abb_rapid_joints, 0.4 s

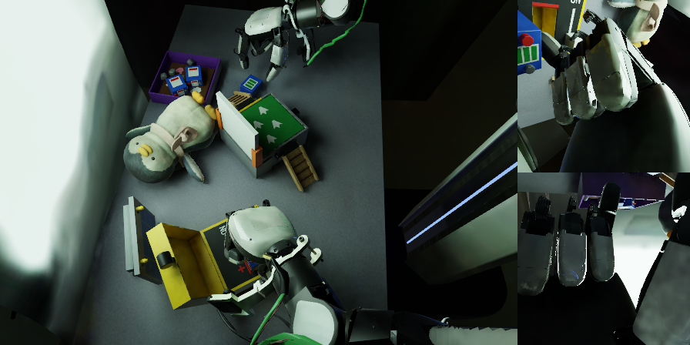R joints -42 -59 57 -98 -56 84, 474 -233 51, 42 66 -62, -84 54 0, 55, tips 40 112 71, 44 32 77, 24 75 5, 38 73 -10, 51 70 -25. L joints 44 -54 85 69 -49 21, 464 246 86, -23 -12 -97, 44 -90 1, 25, tips 35 -94 74, 37 -43 77, 22 -73 12, 37 -72 -1, 51 -71 -14. Camera 461 380 678, 1 -46 -89, -100 -2 0
T_ROB_R: MoveAbsJ [-42.4,-59.4,57.3,-97.6,-55.6,84.3], vmax, fine, tool0;
T_ROB_R: g_MoveTo 55.1;
T_ROB_R: Set_thumb [39.8,112.2,70.6];
T_ROB_R: Set_index [44.4,32.3,76.8];
T_ROB_R: Set_middle [24.2,75.0,4.9];
T_ROB_R: Set_ring [38.0,72.6,-9.8];
T_ROB_R: Set_little [50.9,69.5,-25.2];
T_ROB_L: MoveAbsJ [44.2,-53.9,84.5,69.2,-48.7,21.1], vmax, fine, tool0;
T_ROB_L: g_MoveTo 24.9;
T_ROB_L: Set_thumb [34.8,-94.3,74.3];
T_ROB_L: Set_index [37.1,-43.4,76.7];
T_ROB_L: Set_middle [22.0,-72.9,12.2];
T_ROB_L: Set_ring [37.0,-72.0,-0.6];
T_ROB_L: Set_little [51.4,-70.6,-13.7];

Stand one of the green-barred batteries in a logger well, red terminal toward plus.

T_ROB_R: g_MoveTo 61.1;
T_ROB_R: Set_thumb [39.9,111.4,70.6];
T_ROB_R: Set_index [44.4,32.4,76.8];
T_ROB_R: Set_little [50.8,69.5,-25.3];
T_ROB_L: MoveAbsJ [47.0,-55.1,85.2,65.3,-49.4,24.3], vmax, fine, tool0;
T_ROB_L: g_MoveTo 0.0;
